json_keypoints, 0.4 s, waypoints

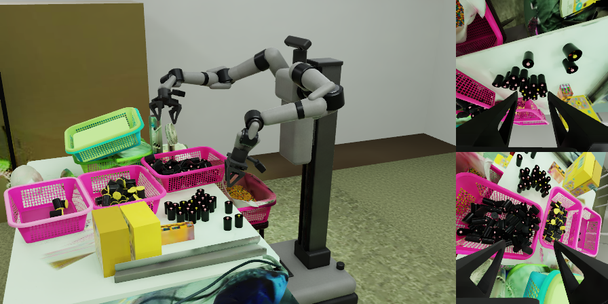R 566 -71 274, 9 58 -81, 85 38 37, 83. L 430 326 135, 34 -8 -94, 22 98 0, 52. Camera 954 1765 807, -32 -88 -34, -94 34 0
{"right": {"points": [554.9, -140.9, 371.2, 522.2, -90.1, 255.5, 609.5, -51.6, 293.3]}, "left": {"points": [389.1, 335.7, 247.1, 437.4, 361.4, 134.4, 421.8, 291.1, 134.7]}}

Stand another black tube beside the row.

{"right": {"points": [554.8, -140.9, 371.2, 521.8, -90.3, 255.3, 609.9, -51.4, 293.5]}, "left": {"points": [383.8, 323.2, 206.0, 433.4, 347.7, 93.7, 414.9, 278.8, 93.2]}}
